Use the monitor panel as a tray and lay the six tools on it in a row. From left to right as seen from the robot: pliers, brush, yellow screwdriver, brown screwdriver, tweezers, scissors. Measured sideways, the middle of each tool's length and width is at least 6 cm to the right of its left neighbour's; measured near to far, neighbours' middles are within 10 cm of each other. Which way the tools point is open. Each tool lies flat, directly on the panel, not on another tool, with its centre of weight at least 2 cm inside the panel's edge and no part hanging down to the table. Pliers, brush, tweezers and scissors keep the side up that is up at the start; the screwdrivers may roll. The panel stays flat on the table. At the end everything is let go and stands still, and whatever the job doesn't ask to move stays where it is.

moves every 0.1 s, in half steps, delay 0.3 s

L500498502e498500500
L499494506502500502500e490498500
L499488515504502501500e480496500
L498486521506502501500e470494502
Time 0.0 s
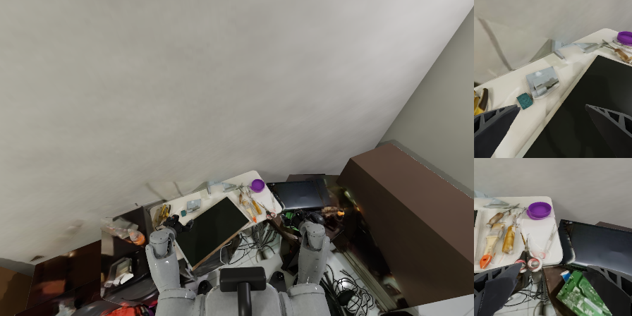C546 R569759390477558578596498530079e560754274 L421761385520559578597501475079e436754268

L497482527509502502500e462490502
L497482527507502503500e454488503
L495484527507502503500e447484503
L494484530e444480503
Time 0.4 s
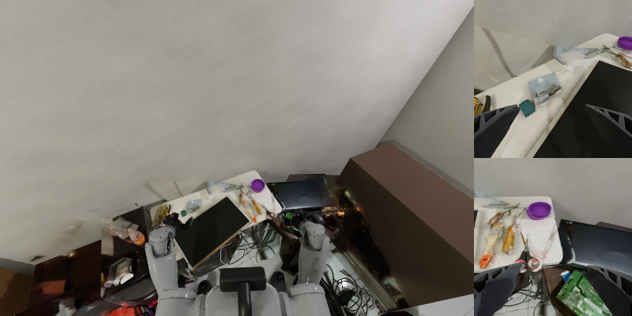C546 R569759390477558578596498530079e560754274 L421758389520556580597502474079e431753269

L492490528502500500500e442476504
L489492525502498500500e440472504
L482500520498494500500e441468502
L479508517496494499500e441464502
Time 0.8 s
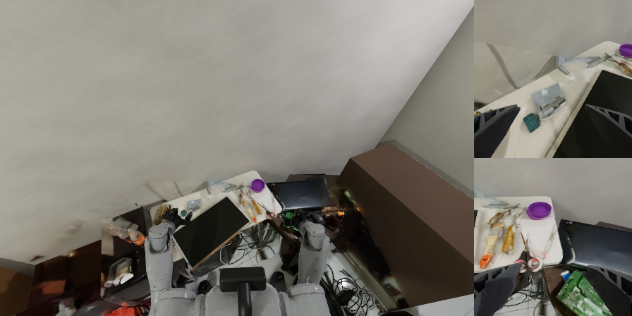C546 R569759390477558578596498530079e560754274 L419754395520552583597503474079e420749269

L474514513494492499500e442462504
L467518509490490500500e445460503
L464522503488488500500e450458504
L459524500488486502500e454460503
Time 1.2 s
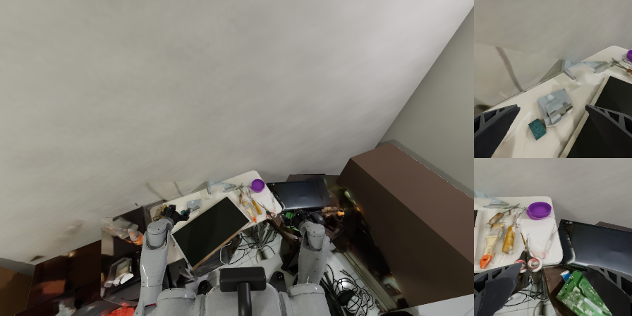C546 R569759390477558578596498530079e560754274 L415753399518553583598501479079e408743270

L460526496486488503500e460460502
L460524492486488501500e464464503
L462520492488488502500e472468502
L467518490490490502500e478474501
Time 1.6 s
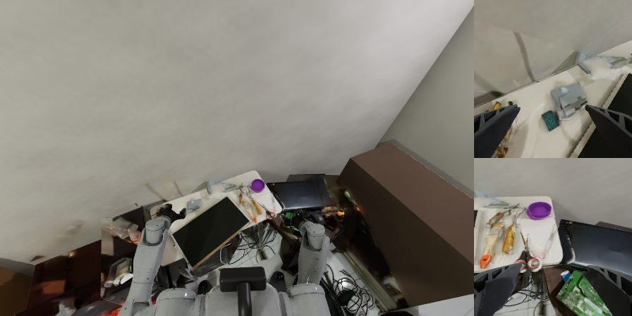C546 R569759390477558578596498530079e560754274 L408758400510559580599500488079e398734270

L476514493492494502500e484480501
L485510495494496501500e490488502
L494504499e496496501
hold
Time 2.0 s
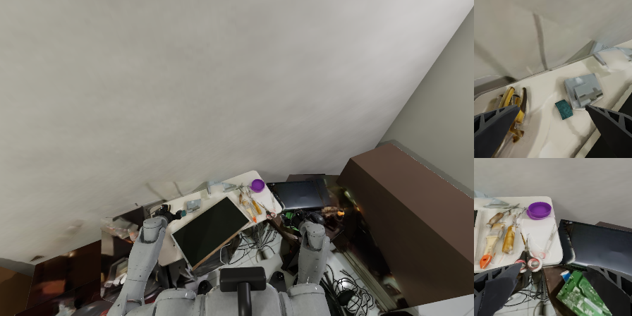C546 R569759390477558578596498530079e560754274 L400761398503566575600500496079e392728270

hold
hold
hold
R498498502e502500502
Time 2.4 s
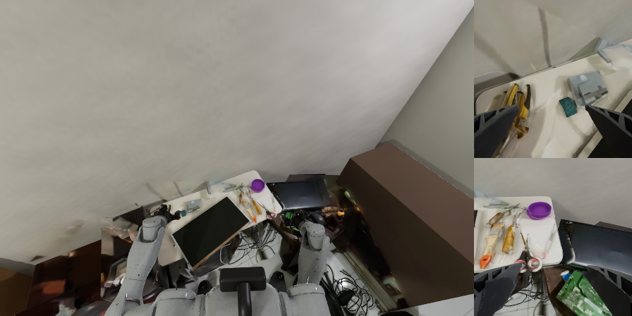C546 R569759390477558578596499529079e560754274 L399762398502567574600500497079e392727271

R490490512504498499500e511498504
R481478524508494500500e522496510
R472470532508490500500e534492516
R467466537510488498500e545488521
R459466539510488498500e551484522
R455472538506488499500e556480523
R456480534504488499500e561476526
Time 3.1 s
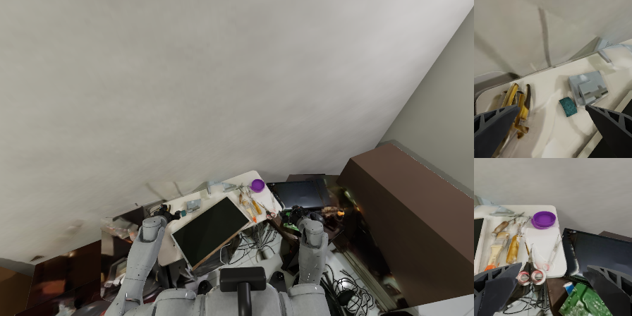C546 R565754395473553580594498534079e565752276 L399762398502567574600500497079e391727271

R461488528500490500500e562472524
R466500521496492499500e562466524
R475512515493494495500e562464522
R486524509489498494500e559460519
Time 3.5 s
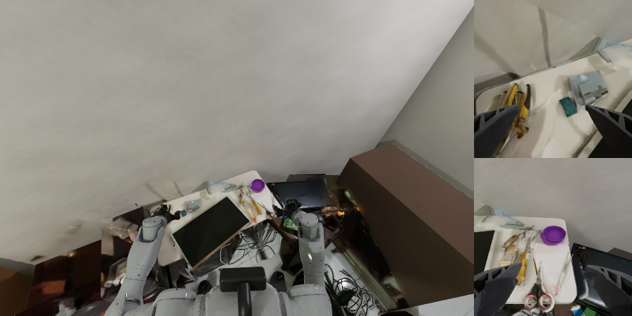C546 R555749403465549580591497541079e577748280 L399762398502567574600500497079e391727271

R495532503485500495500e555460517
R506538499484502493500e550460514
R515540495484504493500e545462511
R521538492484504493500e538464508
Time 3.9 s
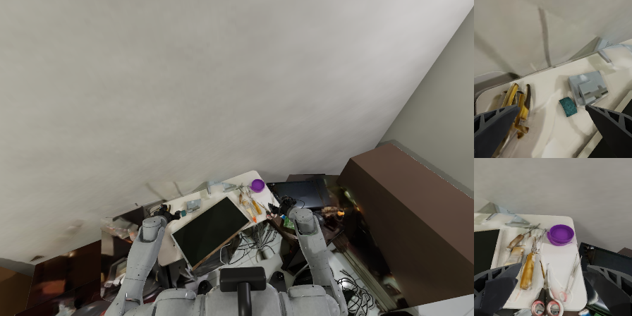C546 R550752405464555576590499544079e589741284 L399762398502567574600500497079e391727271

R523534493488504492500e530470506
R519526494491504494500e521478504
R513516495493504497500e513486502
R508504498e504494501
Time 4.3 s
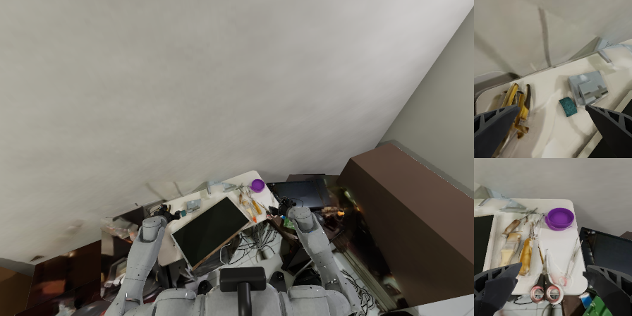C546 R553759404468564570591501541079e597734287 L399762398502567574600500497079e391727271

hold
hold
hold
hold
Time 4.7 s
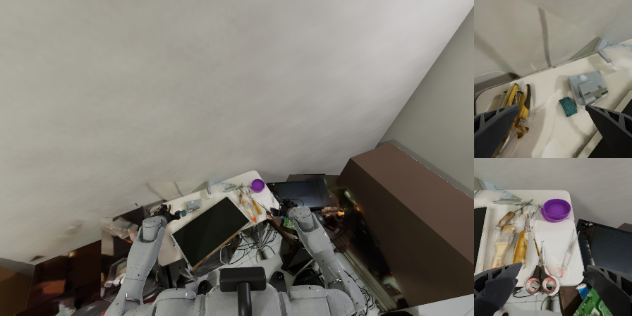C546 R555762403470567568592501539079e599731287 L399762398502567574600500497079e391727271

R485522515486496493460 L484512509488504502500
R471544528472494485460 L465522519478506504500
R454550542466492484467 L445524532471506508500
R459554547461492479486 L442532534465508507500e477430595
R473550548464492475495e468382641 L436532538465508507500e489422606
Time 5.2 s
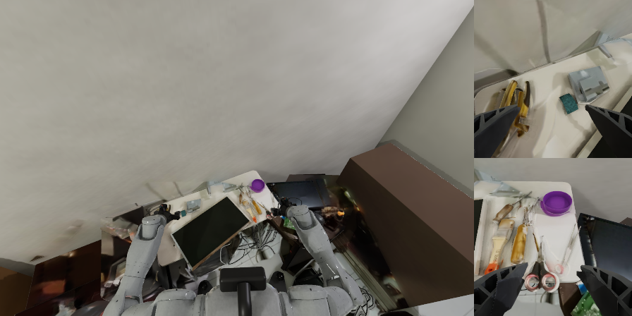C546 R553766404472573562591501541055e598729293 L397765399503572570600500495079e390724275

R479544547467494476500e439394631 L432534534463508510500
R493518536482496483500e455430579 L447534529467508509500
R502492522500498492500 L461532526473506508500
R503496505 L477518517484502503500
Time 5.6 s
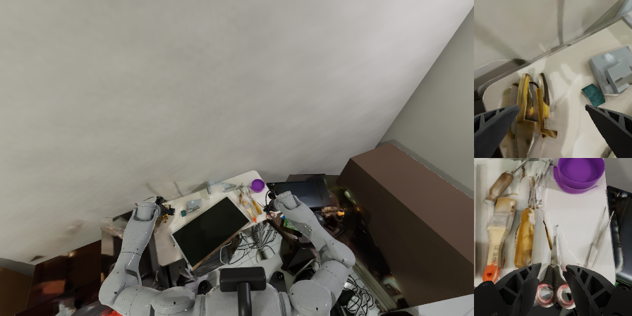C546 R544780410478590537589503545032e595713317 L386773404504587549599502487079e388713293

L491502508
hold
hold
hold
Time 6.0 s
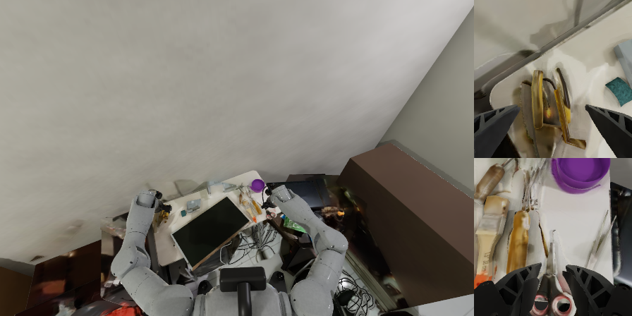C546 R544780414483593533589500546032e590706325 L379778408503594534599503483079e393706309

hold
R500524500 L502528498502496500500
R500546500500504500500 L501554496502490500500
R499550494 L503558493498492500500
R497540495e491494508 L504544497
R498528498e494486511 L498528500
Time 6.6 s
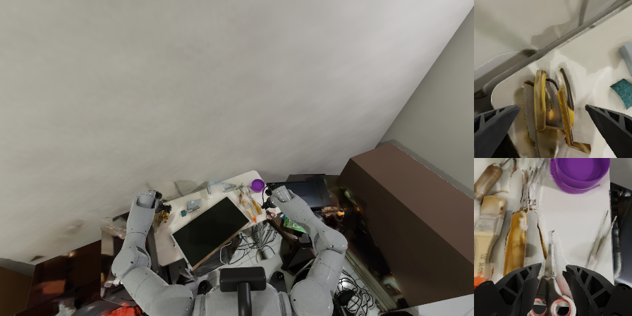C546 R544783415483592534589500546032e590706325 L379781408501594535599504486079e394707309

R502514502 L498522498
R498504502 L500512498
L500504498
hold
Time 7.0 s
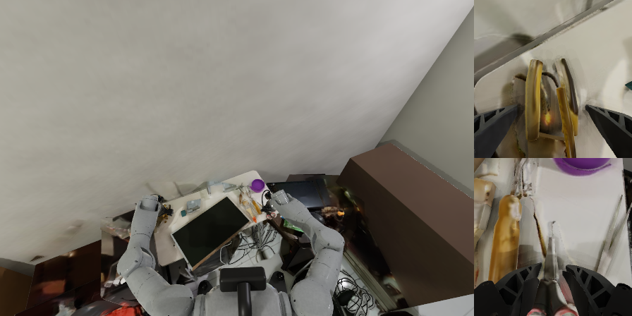C546 R544790414483593534590500545032e588706326 L379789408500594534599504488079e396710310

hold
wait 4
R500500500500500500468 L500500500500500500460
R500500500500500500468 L500500500500500500460
R500500500500500500483 L500500500500500500460
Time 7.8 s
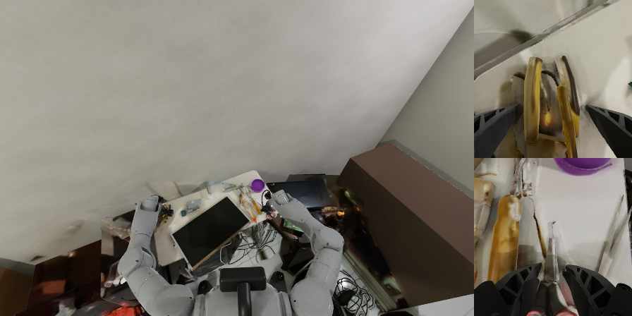C546 R544791414483593534589500545032e588706327 L379790408500594534599504488079e397711310

R500500500500500500486 L500502500500500500460
R500500500500500500486 L500502500500500500460
R500500500500500500486 L500500500500500500460
R500486500 L502486500
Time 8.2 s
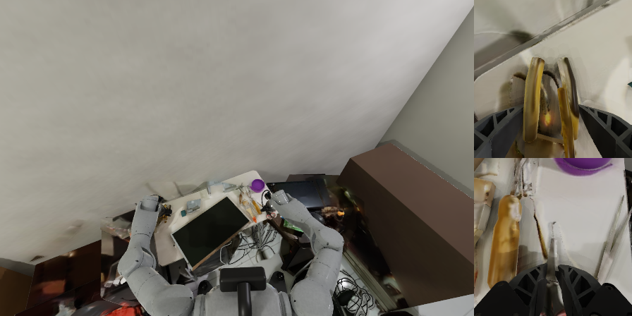C546 R544791414483593534589500545014e588706327 L379790408500594534599504488059e396711310

R500472500 L502472500
R500450502 L498450502
R500436502e517460503 L497434505
R501456504e511466504 L500454508
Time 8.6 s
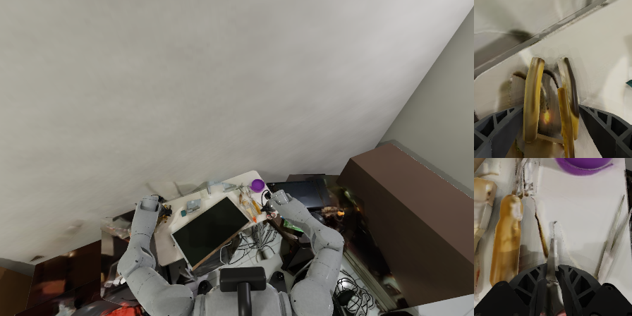C546 R543789414483593533589500545014e589705327 L379789407500594533599504488059e396710310

R506482507 L501482506
hold
L500496502
L498496502
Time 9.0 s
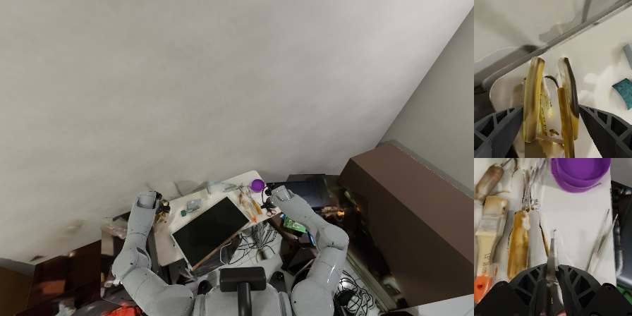C546 R543781414483593534589500545014e591701327 L379780408500594534599504488059e393707309

L498496502
L498496500
hold
hold
hold
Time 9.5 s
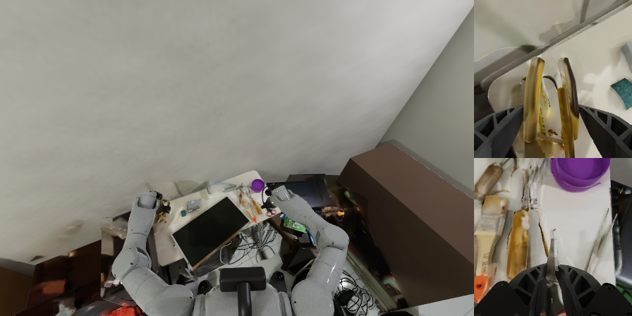C546 R543781414483593534589500545014e591701327 L379780408500594534599504488059e393707309

hold
R476490493500496500490 L515492483500488500490
R452482485500492500490 L529484463500478500490
R414478477500488500490 L545484430496466503490e450460435
R390478472500484500490e470486524 L562486406494456501490e452476424
R375488467498482502490e459484531 L581492387494450499490e458484423
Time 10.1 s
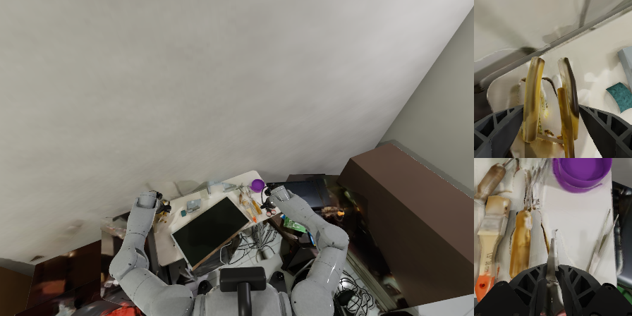C546 R541780413483593533589500546014e590700327 L381778408500593536600503493059e391705307

R383492469500484500490 L590498371492446500490e464486426
R381500467500482500490 L596502362490442500490e471488437
R377506466500482500490 L599506357489442498490e479492449
R404526471500486500490e446496525 L593512369489448498490e489498466
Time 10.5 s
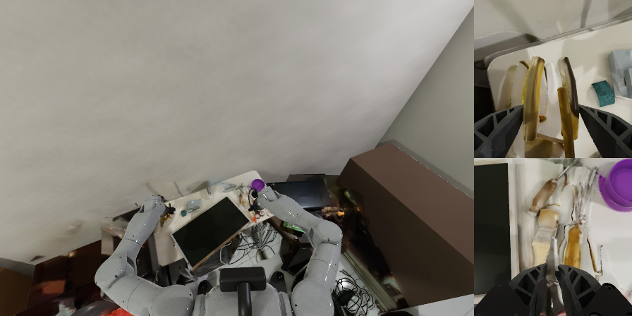C546 R520776408479593531584500554014e584699332 L388775399492592538599503515059e385701298

R432542477498490500490e453494520 L580514404496462499490
R476540491 L551526442500472500490
R489534496 L534544458498482500490
R500528498 L516542480498492500490
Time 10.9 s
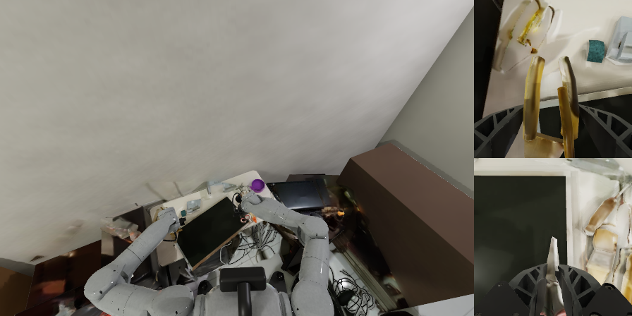C546 R498779402476592529578501563014e574700336 L405776376479594528585503553059e382700290

R499522494e491488506 L509536492
R497512496e493480507 L500526500
L502520498
L502510498
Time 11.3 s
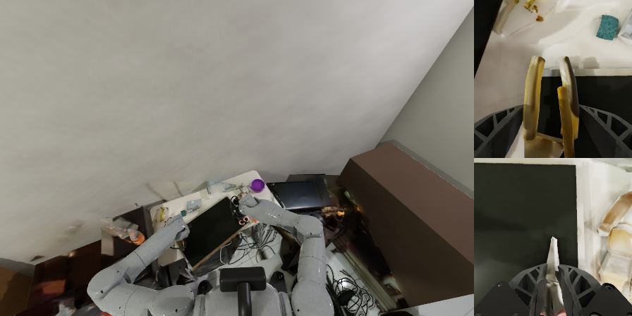C546 R496785401476593529577501563014e570700337 L411782369476594525578503562059e382702290

L502506500
hold
hold
hold
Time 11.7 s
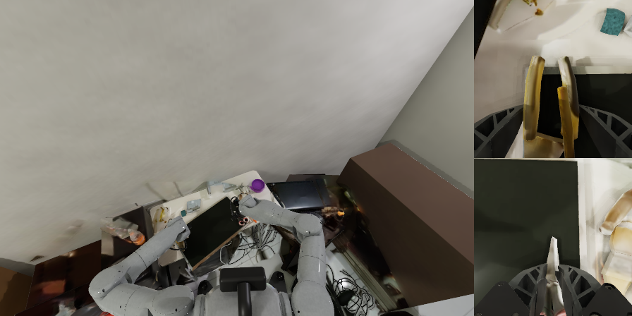C546 R496786401476593529577500563014e570698338 L411785369476594525578504562059e383703290

hold
R500500500500500500536 L500502500500500500515
R500500500500500500536 L500502500500500500515
R500500500500500500528 L500500500500500500512
R500500500500500500508
hold
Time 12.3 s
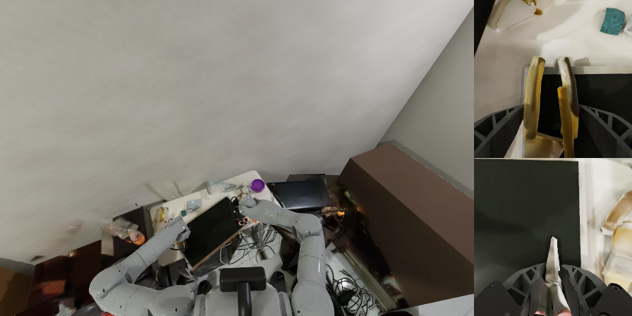C546 R496786401476593529577500564032e569698338 L411785369476594525578504562066e383703290

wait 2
R502470500 L502472500
R502442502 L502444500
R524434528509520504500 L479416529504508501500
R546444546516538507500 L461406551509516502500
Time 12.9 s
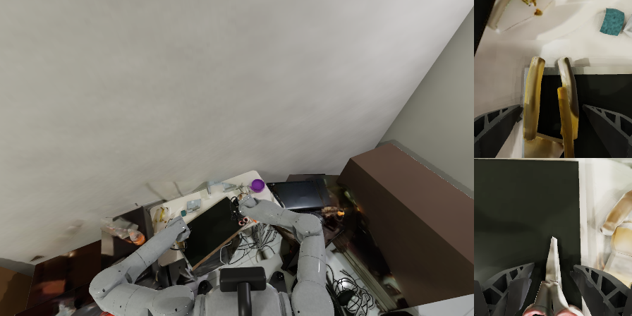C546 R496785401476593528577501564049e570698338 L411785369476594524578504562073e382703290

R564478552516542507500e536496486 L434428575511518502500
R566506554516542507500e524508487 L422458589511522502500
R562528544513540505500 L411474592511520504500
R550542533509536506500 L417478591511520502500
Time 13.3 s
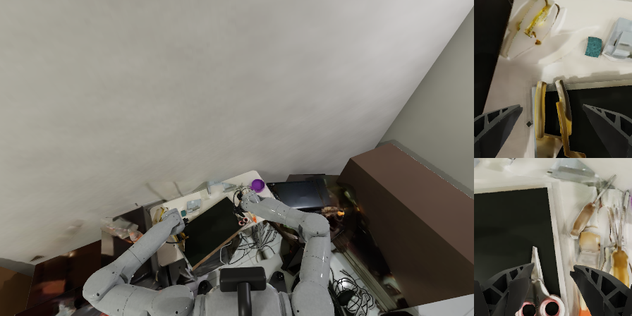C546 R502774407479590539587500549049e575695337 L406770375478593529584503555073e381699289

R527530513505520503500 L431482571506516501500
R510512500 L446486556506510501500
R500502500 L472490530504504499500
L489496508
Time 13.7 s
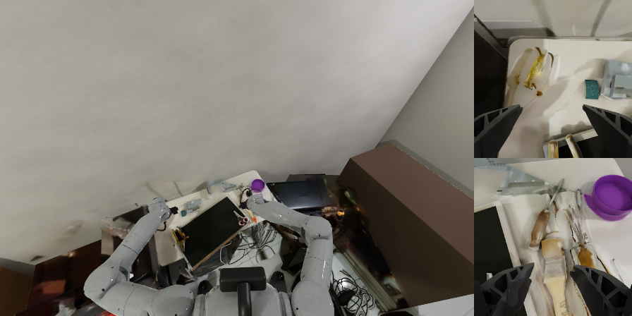C546 R513779416487585552597500524049e578698335 L390765393482591538592501540073e382698292

L500496502
hold
hold
hold
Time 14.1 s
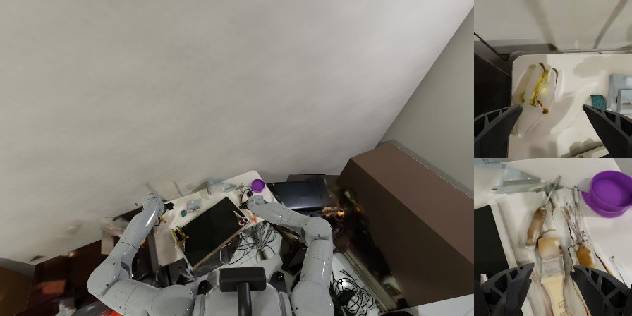C546 R513780416487585552597500523049e578699335 L385764398484590540593500537073e383698294

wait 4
R502520500500492500500
R502542500500484500500
R505550495498490498500
R503542495
R497526496
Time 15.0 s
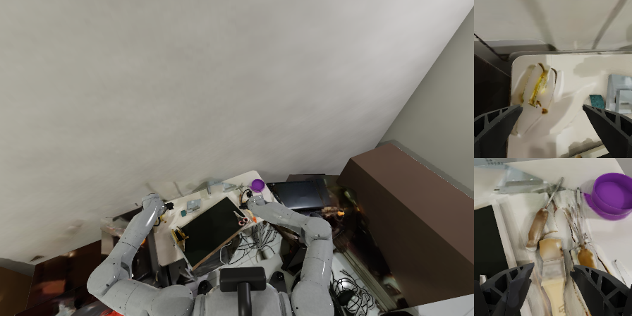C546 R513782417485584552596501527049e578700335 L385763399484590541593500537073e383698294

R499520496
R500510498
R497504496
hold
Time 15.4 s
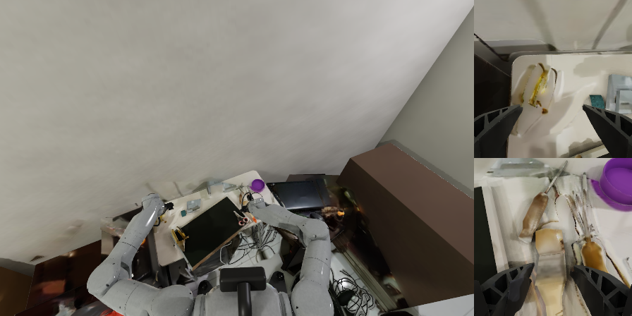C546 R514789416484584551596500529049e577702334 L385763399484590541593500537073e383698294

hold
R498502498498500500460
R498502498498500500460
R500500498500500500465
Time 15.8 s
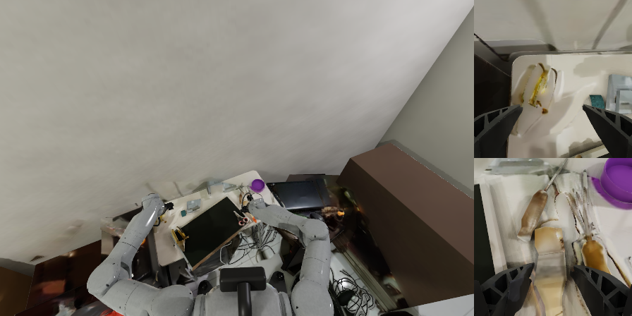C546 R514789416484584551596500529049e577703334 L385763399484590541593500537073e383698294

R500500498500500500466
R500500500500500500466
R502500502500500500466
R502486502
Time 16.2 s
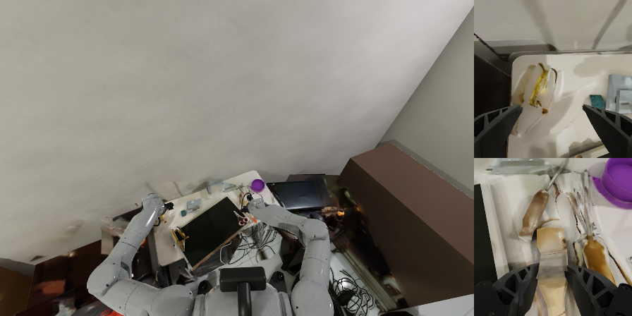C546 R513790416484585551596500529035e576703334 L385763399484590541593500537073e383698294

R502472500
R500450502
R499434504
R497454507
R497480507
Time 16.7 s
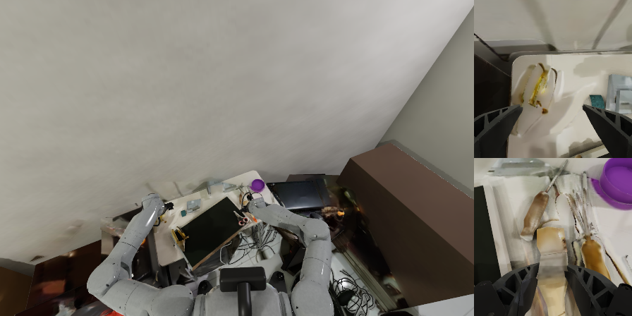C546 R514787415484585550596500529035e577701334 L385763399484590541593500537073e383698294

hold
hold
R476490491500498500490
R451484479500494500490
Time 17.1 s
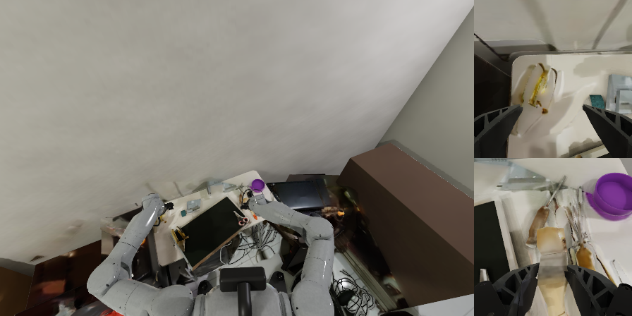C546 R514780416484585551596500529035e579698335 L385763399484590541593500537073e383698294

R415476466500490502490
R400472459500488500490
R384474454500486502490
R384480454500488502490e446520513
R386488454500488502490e439526511
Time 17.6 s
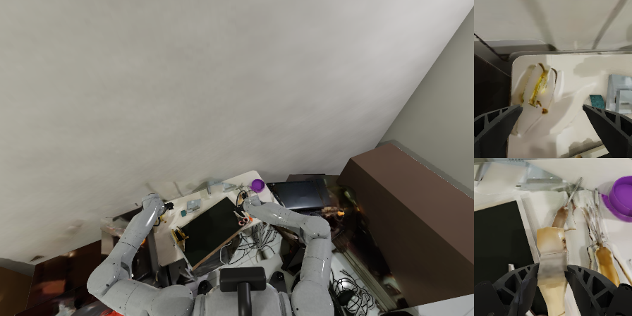C546 R503777411483585550595500533035e575699336 L385763399484590541593500537073e383698294

R383498448500488502490
R386500450500488500490
R386502450498488500490
R388502452500488500490
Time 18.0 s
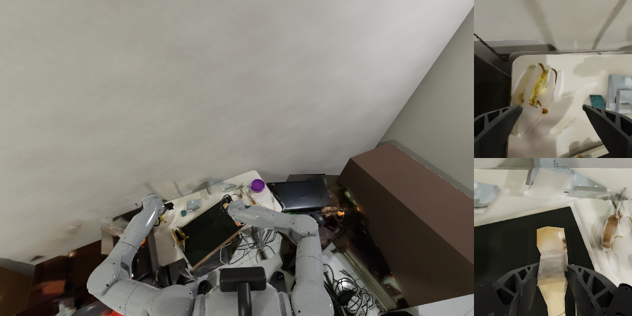C546 R480773402478585549591500541035e564701339 L385763399484590541593500537073e383698294

R388502450500488502490e417524493
R388502450500488502490e414524487
R387502448498490500490
R390508451498490500490
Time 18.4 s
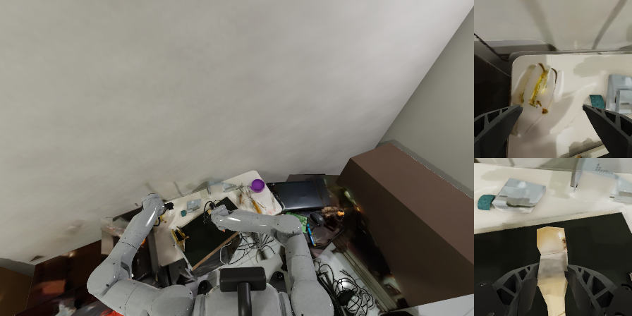C546 R458773392475585547588500548035e547703340 L385763399484590541593500537073e383698294

R392514451500488500490
R426536466500490500490
R454550477500494500490
R489548494e477528478
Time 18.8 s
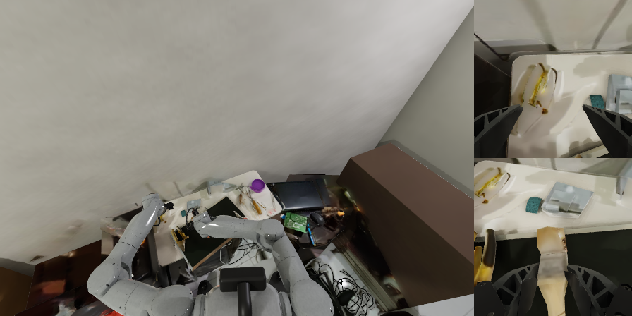C546 R435774382471585544584500555035e530706337 L385763399484590541593500537073e383698294

R494536493e491526484
R499526494
R497518496
R498508498
